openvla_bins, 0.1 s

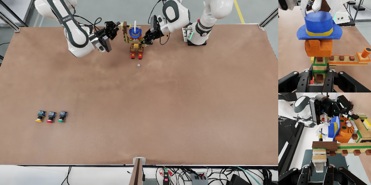R -137 -452 846, 77 -61 20, 2 34 94, 31. L 26 -396 956, -77 16 62, 6 -94 33, 32. Camera 928, -2 -33 -94

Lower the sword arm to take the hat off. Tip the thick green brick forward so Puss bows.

128 133 127 121 128 128 0 128 128 128 128 128 128 0
